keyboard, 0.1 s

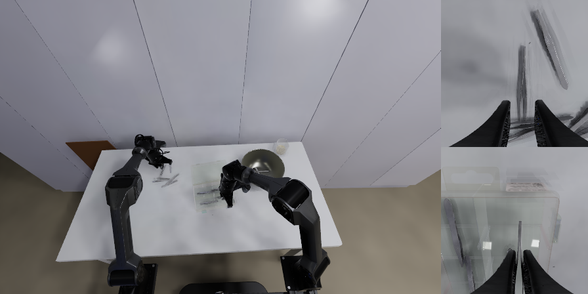R 5 852 385, -15 99 -5, 19 -2 -98, 6. L -330 858 560, -1 100 5, 97 2 -22, 19. Camera 913, -1 78 62, 100 1 0

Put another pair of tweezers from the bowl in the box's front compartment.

R> f3 x6 L> f3 w1 z6
